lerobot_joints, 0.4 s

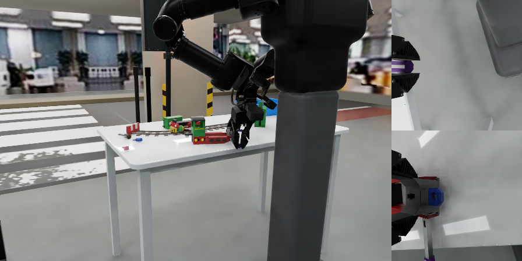R joints 109 -157 -71 -105 96 -35 20, 293 96 58, 7 52 -85, -95 29 10, 48. L joints 108 129 34 -136 -79 12 -63, 152 160 25, 23 -7 -97, 30 95 0, 18. Camera -729 828 344, 86 -46 -23, -47 -88 0
{"right_j1.pos": 109.1, "right_j2.pos": -157.1, "right_j3.pos": -70.8, "right_j4.pos": -105.4, "right_j5.pos": 96.0, "right_j6.pos": -34.6, "right_j7.pos": 19.7, "right_grip.pos": 48, "left_j1.pos": 107.6, "left_j2.pos": 128.7, "left_j3.pos": 34.5, "left_j4.pos": -136.1, "left_j5.pos": -79.4, "left_j6.pos": 11.8, "left_j7.pos": -63.1, "left_grip.pos": 18}

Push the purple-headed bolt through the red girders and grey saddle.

{"right_j1.pos": 109.5, "right_j2.pos": -157.2, "right_j3.pos": -70.5, "right_j4.pos": -104.8, "right_j5.pos": 96.6, "right_j6.pos": -34.2, "right_j7.pos": 19.3, "right_grip.pos": 3, "left_j1.pos": 107.4, "left_j2.pos": 128.6, "left_j3.pos": 34.6, "left_j4.pos": -136.0, "left_j5.pos": -79.3, "left_j6.pos": 11.6, "left_j7.pos": -62.8, "left_grip.pos": 0}
